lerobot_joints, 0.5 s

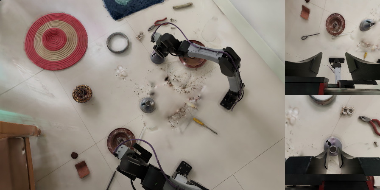R joints 7 121 93 -18 1 0, 539 -246 89, 69 7 -72, 11 -99 0, 29. L joints 11 85 110 -87 4 9, 270 354 317, 47 1 -88, 1 -100 -1, 87. Camera 298 264 1391, 12 -17 -98, -81 -59 0
{"right_j1.pos": 6.7, "right_j2.pos": 121.2, "right_j3.pos": 92.6, "right_j4.pos": -17.9, "right_j5.pos": 0.5, "right_j6.pos": 0.5, "right_grip.pos": 34, "left_j1.pos": 10.7, "left_j2.pos": 84.7, "left_j3.pos": 109.5, "left_j4.pos": -87.3, "left_j5.pos": 4.3, "left_j6.pos": 9.3, "left_grip.pos": 100}

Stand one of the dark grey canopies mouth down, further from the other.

{"right_j1.pos": 6.1, "right_j2.pos": 121.5, "right_j3.pos": 92.3, "right_j4.pos": -16.6, "right_j5.pos": -0.1, "right_j6.pos": 0.2, "right_grip.pos": 0, "left_j1.pos": 10.7, "left_j2.pos": 84.7, "left_j3.pos": 109.5, "left_j4.pos": -87.3, "left_j5.pos": 4.3, "left_j6.pos": 9.3, "left_grip.pos": 100}
